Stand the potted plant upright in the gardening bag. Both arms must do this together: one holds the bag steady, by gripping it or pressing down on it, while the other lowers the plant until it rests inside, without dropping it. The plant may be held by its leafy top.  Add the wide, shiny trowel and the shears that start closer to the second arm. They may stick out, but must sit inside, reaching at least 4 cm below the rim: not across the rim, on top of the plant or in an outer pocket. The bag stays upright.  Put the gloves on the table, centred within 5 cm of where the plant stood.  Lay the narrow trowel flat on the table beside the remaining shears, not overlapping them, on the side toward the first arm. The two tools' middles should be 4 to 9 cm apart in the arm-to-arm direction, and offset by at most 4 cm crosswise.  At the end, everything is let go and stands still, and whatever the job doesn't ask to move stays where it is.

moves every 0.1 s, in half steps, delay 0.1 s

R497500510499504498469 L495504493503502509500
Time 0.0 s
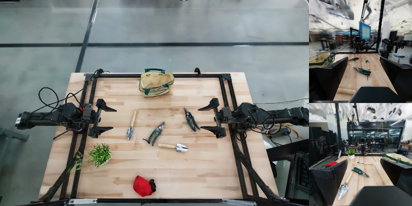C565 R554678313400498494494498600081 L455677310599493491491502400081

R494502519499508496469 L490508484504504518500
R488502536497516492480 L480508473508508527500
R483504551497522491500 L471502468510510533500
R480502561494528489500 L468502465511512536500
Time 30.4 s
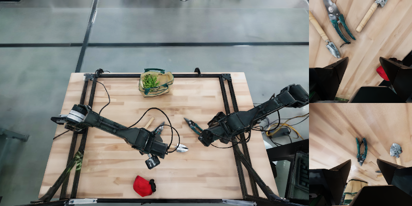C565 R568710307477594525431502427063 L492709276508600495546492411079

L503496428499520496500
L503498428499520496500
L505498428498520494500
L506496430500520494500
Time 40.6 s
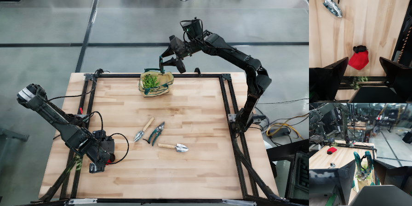C565 R508654379411544487485499599041 L441703273514598489511487401079

R492564512494506502490
R497570503
R501554502
R500552500
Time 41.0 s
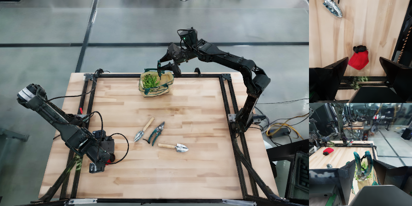C565 R506667381410543489489503599041 L441703273514598489511487401079

R500562500
R502554499
R502548499
R500544500
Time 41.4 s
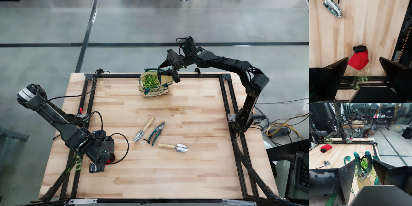C565 R507678381410542489489503599041 L441703273514598488511487401079

R500546500
R500530500
R500524500
R500522500
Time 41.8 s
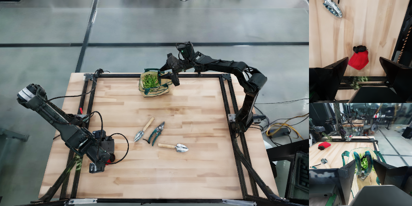C565 R507685381410542489489503599041 L441703273514598488511487401079

R500520500
R500514500
R500512500
R500508500
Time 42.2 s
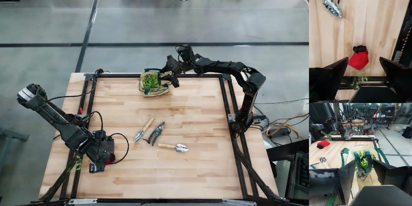C565 R507689380410542489489503599041 L441703273514598488511487401079

R500508500
R500508500
R500510500
R500506500
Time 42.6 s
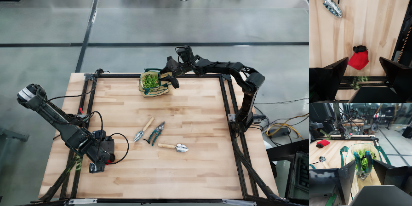C565 R507691380410542489489503599041 L441703273514598488511487401079

hold
hold
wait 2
R500500500499500498514
R500500500500500500512
